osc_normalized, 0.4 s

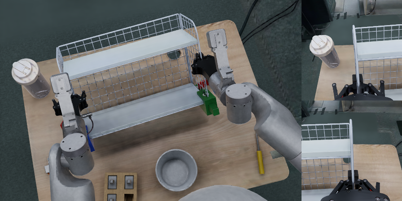R 522 -179 220, 81 6 -59, 6 -100 -2, 4. L 498 213 228, 81 6 -59, 5 -100 -3, 4. Camera 110 77 1217, 30 -8 -95, -25 -97 0

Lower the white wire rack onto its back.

[0.095, -0.001, -0.040, -0.014, 0.210, -0.014, 1.00, 0.126, 0.006, -0.041, -0.015, 0.208, -0.019, 1.00]
